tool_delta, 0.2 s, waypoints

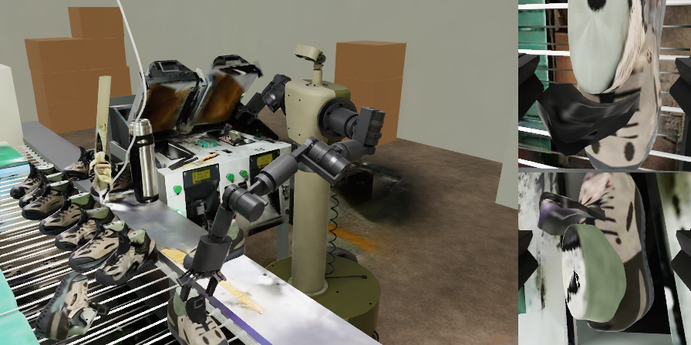R -101 640 2657, -62 75 22, 75 48 46, 77. L -182 787 1112, -33 94 1, 75 25 61, 75. Camera 897, 0 34 94, 100 0 0

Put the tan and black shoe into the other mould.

R500500500500500500501 L500501515500500500502
